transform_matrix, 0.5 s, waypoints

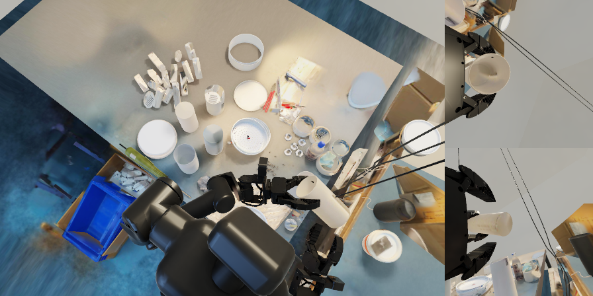R 299 -217 287, 93 25 29, 17 41 -90, 105. L 357 -116 347, 50 -83 24, -76 -29 59, 83. Camera 60 57 1280, 23 18 -96, 60 -80 0
right matrix: 0.339 0.169 0.925 0.299 -0.878 0.409 0.247 -0.217 -0.337 -0.897 0.287 0.287; gripper: 0.105
left matrix: 0.417 -0.756 0.505 0.357 0.478 -0.290 -0.829 -0.116 0.773 0.587 0.240 0.347; gripper: 0.083

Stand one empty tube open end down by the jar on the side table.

right matrix: 0.338 0.171 0.925 0.305 -0.875 0.419 0.243 -0.216 -0.346 -0.892 0.291 0.295
left matrix: 0.408 -0.762 0.502 0.360 0.488 -0.283 -0.826 -0.126 0.772 0.582 0.256 0.356; gripper: 0.069
